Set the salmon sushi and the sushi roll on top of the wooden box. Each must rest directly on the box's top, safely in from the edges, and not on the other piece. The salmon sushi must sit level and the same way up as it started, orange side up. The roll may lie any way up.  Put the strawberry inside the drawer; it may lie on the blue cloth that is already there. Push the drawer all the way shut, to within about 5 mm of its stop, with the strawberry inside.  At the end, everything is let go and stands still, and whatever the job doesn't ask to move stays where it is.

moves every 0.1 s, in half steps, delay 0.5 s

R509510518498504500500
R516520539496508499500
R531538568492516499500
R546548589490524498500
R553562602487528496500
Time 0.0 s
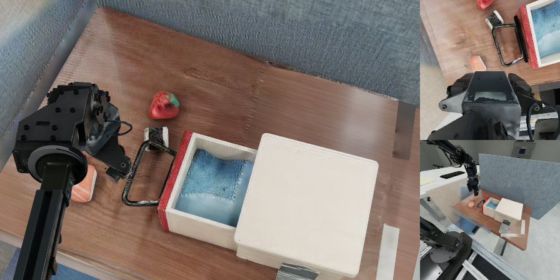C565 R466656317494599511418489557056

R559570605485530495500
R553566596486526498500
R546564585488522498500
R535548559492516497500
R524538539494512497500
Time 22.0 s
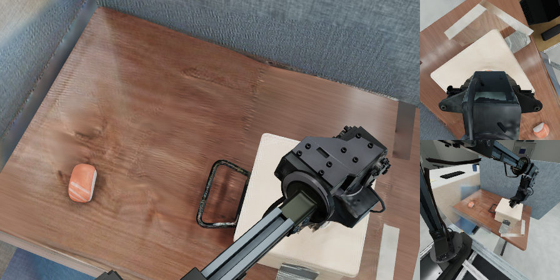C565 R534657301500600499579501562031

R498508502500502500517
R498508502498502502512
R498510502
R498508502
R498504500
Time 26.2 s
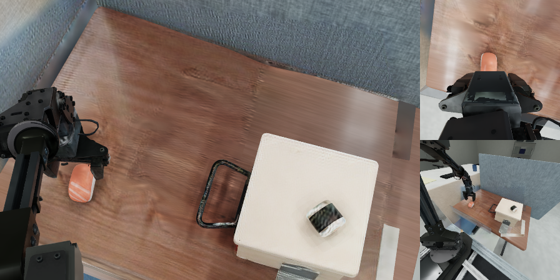C565 R455675321500600497400500504055

R501528496
R503554494
R504568489
R504570487494500497500
R504556489494500497500
R504544490
R501524492496500499462
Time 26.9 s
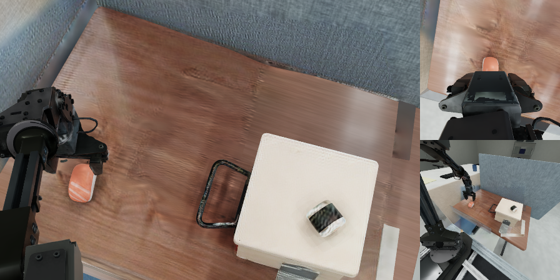C565 R455678324499600502400499503055

R501512492496500499462
R503506492496500499475
R503504492498500500488
R503504492498502500487
R503504492498502500488
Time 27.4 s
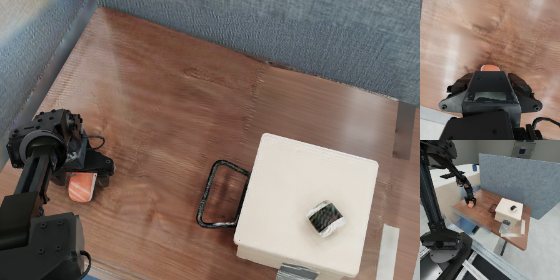C565 R455689323500600501400500502049

R501482494
R501460494
R511432498
R520412499
R530418501
R538432500
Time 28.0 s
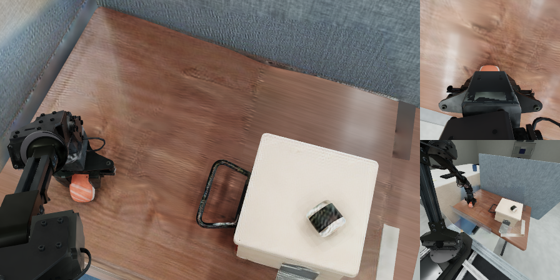C565 R455689323500600500400500502030

R530460503
R517480505
R507490505
R505492505
R505492505
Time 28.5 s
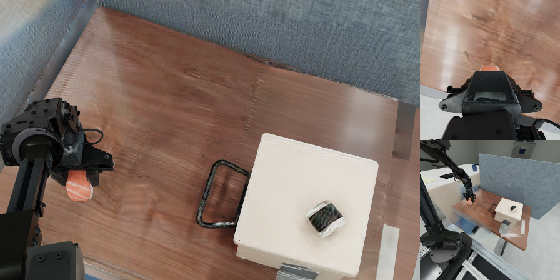C565 R458676319501600496400501500030

R505492505
R504494503
R504496503
hold
hold
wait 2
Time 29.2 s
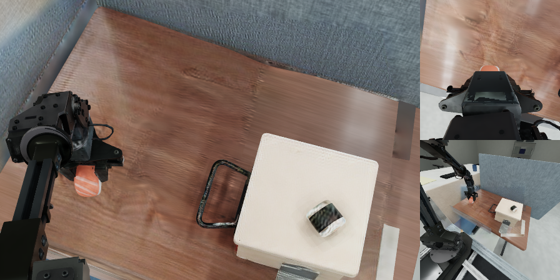C565 R460673320501600498400501502030

R521492497
R543488495
R580476493
R608472488
R628466487500506500490
R638464485500508500490
R640464485502510500490
R640464485502510500490
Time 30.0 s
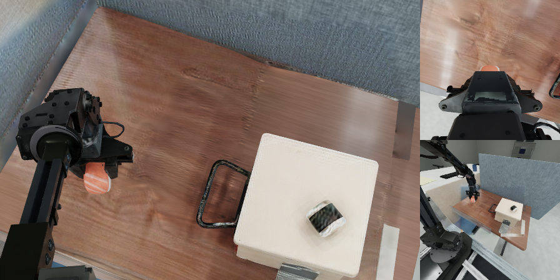C565 R467670320501600498400501498030

R640466485500510500490
R640468485500510500490
R627488483500510500490
R610508484500510502490
R569528487497506504490
